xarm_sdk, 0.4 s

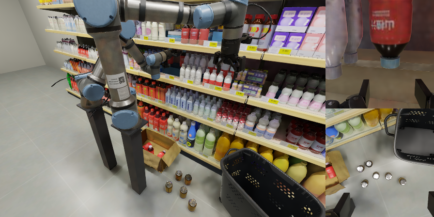R 284 -630 1052, 16 -6 -98, -34 -94 0, 88. L 685 -124 1041, 97 -22 7, 22 98 0, 54. Camera -455 -775 1298, 69 49 -54, 58 -81 0
right.set_servo_cartesian([283.8, -630.1, 1052.2, 179.8, -9.9, -20.0])
right.set_gripper_position(850)
left.set_servo_cartesian([685.1, -123.7, 1040.8, 2.5, 85.8, -10.1])
left.set_gripper_position(525)

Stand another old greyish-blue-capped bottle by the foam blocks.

right.set_servo_cartesian([283.5, -630.0, 1052.0, 179.7, -9.9, -20.0])
left.set_servo_cartesian([713.0, -128.8, 1039.0, 2.1, 85.9, -10.6])
left.set_gripper_position(522)
